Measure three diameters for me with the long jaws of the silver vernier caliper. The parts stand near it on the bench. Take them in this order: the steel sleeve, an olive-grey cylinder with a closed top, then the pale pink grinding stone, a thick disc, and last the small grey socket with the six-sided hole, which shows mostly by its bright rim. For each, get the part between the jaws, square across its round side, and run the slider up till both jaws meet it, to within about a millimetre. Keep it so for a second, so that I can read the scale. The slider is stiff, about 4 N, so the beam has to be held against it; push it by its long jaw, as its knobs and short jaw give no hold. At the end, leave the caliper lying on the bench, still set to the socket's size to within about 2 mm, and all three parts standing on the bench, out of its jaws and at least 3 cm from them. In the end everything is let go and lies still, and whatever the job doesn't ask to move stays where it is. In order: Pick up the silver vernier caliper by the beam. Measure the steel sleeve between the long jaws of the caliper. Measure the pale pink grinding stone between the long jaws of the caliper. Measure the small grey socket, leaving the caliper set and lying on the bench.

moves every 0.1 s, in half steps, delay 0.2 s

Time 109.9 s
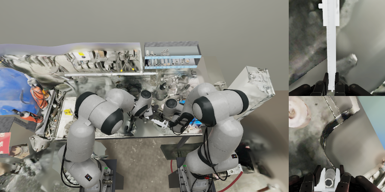C559 R541801373504600508589500454041e572638324 L495800385495600502454500411016e450647321

R504500503500500500491
hold
R502500500500500498514
R502500500500500498514
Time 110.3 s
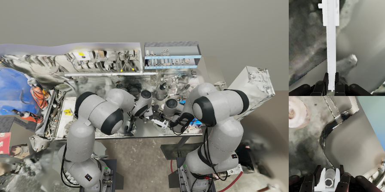C559 R542801373504600508589500454041e572638324 L495800385495600503454500411016e450647321

R502500500500500500514
R496498501500500502506
hold
hold
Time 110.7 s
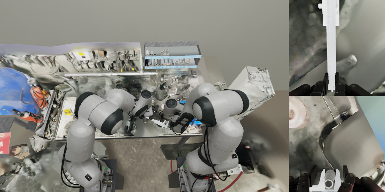C559 R542801373504600508589500454055e573638324 L495800384495600502454500411016e450647321

hold
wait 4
R500496500
R500492500
R500486498
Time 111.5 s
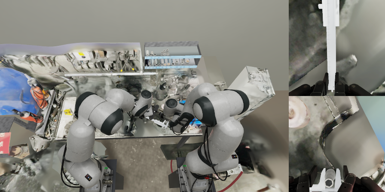C559 R542801373504600507589500454055e573638323 L495800384495600502454500411016e450647321

R501482496
R496476487
R493472481
R488472470
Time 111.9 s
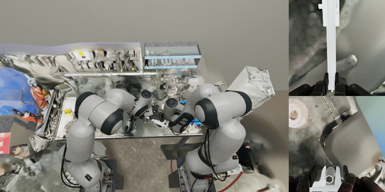C559 R542797372504600507589500454055e573635319 L495800384495600502454500411016e450647321

R490476470
R492482473
R493486481
R494490487
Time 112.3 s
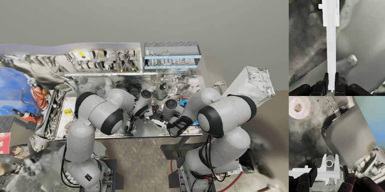C559 R539793366504600507589500454055e573632311 L495800384495600502454500411016e450647321

R495492489
R497492490
R495492489
R494492489
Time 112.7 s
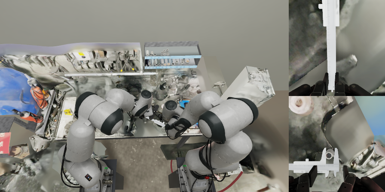C559 R538790363504600507589500454055e572630306 L495800384495600502454500411016e450647321

R494492489
R497494492
R499496496
hold
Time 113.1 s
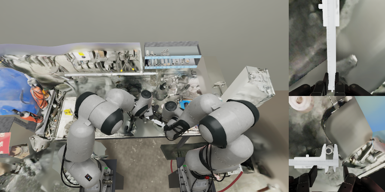C559 R538789361504600507589500454055e571630304 L495800384495600502454500411016e450647321

hold
hold
R498488502 L498492498503500507490
R500474502 L498484498506500513490
R500456498 L497496493503500508490
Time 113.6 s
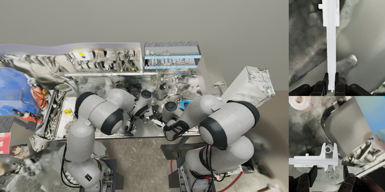C559 R538789361504600507589500454055e571629300 L495800385495600503454500411016e450647321

R503448494 L495512491498500498490
R503448494 L482520485495498491490
R505450497 L481514475497500493490
R505454493500500500534 L489498466
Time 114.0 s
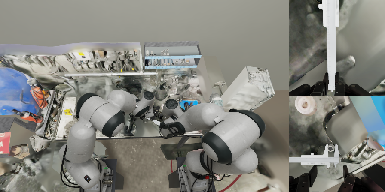C559 R538779361504600508589500454055e571628287 L494801383494600503455500411016e451647319

R506452489500500500534 L492490471498500498490
R509450483500500500531 L490474482
R509446479500500500521 L492464487
R512448475500500500512 L494450489
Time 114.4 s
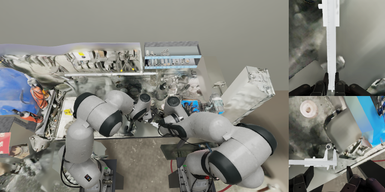C559 R540768359504600508589500454082e575628270 L492798378495600502454500411016e447643317

R512452475 L495444489
R509462479 L467454503
R507470483 L441468514
R504484488 L448488513
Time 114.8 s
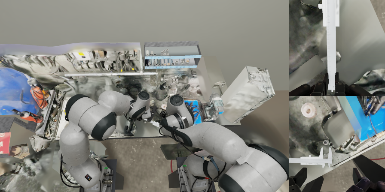C559 R541759355504600508589500454089e580631258 L491789378495600502454500411016e443640314

R503492494 L456508510
R500496498 L462524509
L456528512
L466528513
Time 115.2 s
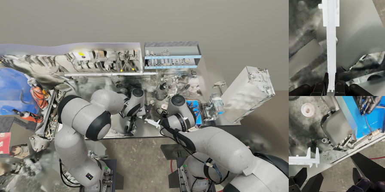C559 R542757354504600508589500454089e582633253 L479791381495600502454499411016e439638314

Re493502493 L488526502
Re493502493 L494522499
L494522501
L495516503
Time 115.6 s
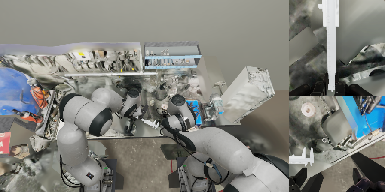C559 R542757353504600508589500454089e582633253 L475795382495600502454500411016e440640317

L496518501
L498518502
L496514501
L498514502
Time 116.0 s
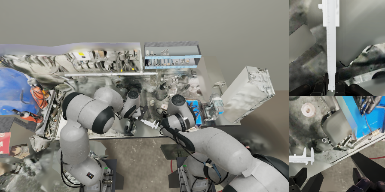C559 R542757353504600508589500454089e581633252 L475799382495600502454500411016e441642320

L498510502
L498508502
L498506500
L498506500
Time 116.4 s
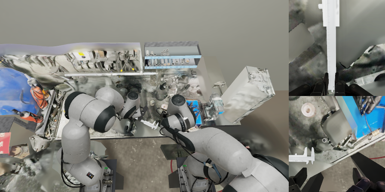C559 R542757353504600508589500454089e581633252 L475801382495600502454500411016e442643321

L498504500
hold
hold
L498500500500500498520
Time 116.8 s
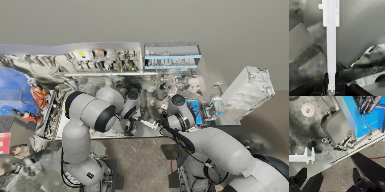C559 R542757354504600508589500454089e581633252 L474801382496600502454500411016e442643321

L500500500500500498520
L500500498500500500520
L501500496500500500511
hold
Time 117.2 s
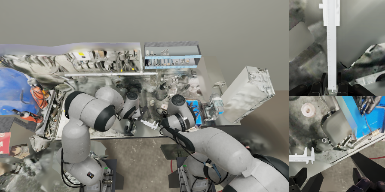C559 R542757354504600508589500454089e581633252 L474802382496600502454500411036e442643322

hold
hold
hold
hold
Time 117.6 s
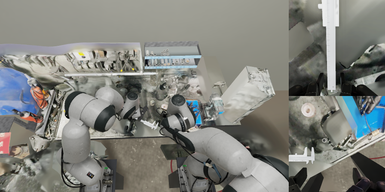C559 R542757354504600508589500454089e581633252 L474802382496600502454500411037e441643321

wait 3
L500486500
L502472500
L500454500498500500540
L498446498498500500540
L500428498494500489540
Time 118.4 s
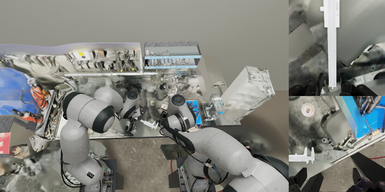C559 R542757354504600508589500454089e581633252 L475797382496600502454501411039e439640318

L503412494489500480540
L501416494485502476530
L501434494487502480520
L507474497494500489510
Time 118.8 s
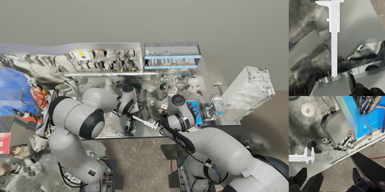C559 R542757354504600508589500454089e581633252 L475780382507600497454500411079e432635310

L504494501
L502504500
hold
hold
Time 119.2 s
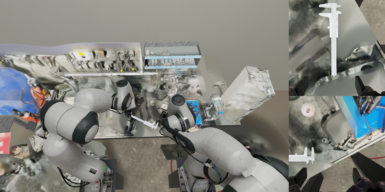C559 R542757354504600508589500454089e581633252 L475776381513599494454500411089e429632306

hold
hold
hold
hold
hold
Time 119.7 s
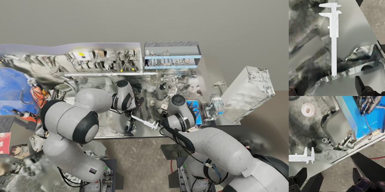C559 R542757354504600508589500454089e581633252 L475776382512599494454500411089e429632306

hold
hold
hold
hold
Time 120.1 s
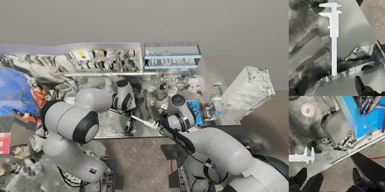C559 R542757354504600508589500454089e581633252 L475776382512599494454500411089e429632306

hold
hold
hold
hold
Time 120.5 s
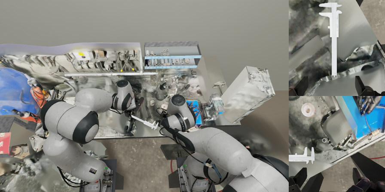C559 R542757354504600508589500454089e581633252 L475776382512599494454500411089e429632306

done
